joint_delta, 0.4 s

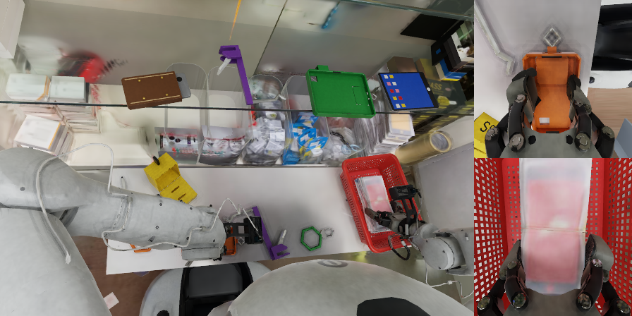R joints 35 -25 -110 -103 18 4 -34, 277 -478 28, 61 7 -79, 11 -99 0, 88. L joints 11 -59 37 -113 35 8 -36, 200 50 17, 0 -34 -94, -100 0 1, 42. Camera 139 197 855, 34 -23 -91, -7 -97 22

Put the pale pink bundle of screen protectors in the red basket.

R526487472485507498494518 L491509498481499508492515
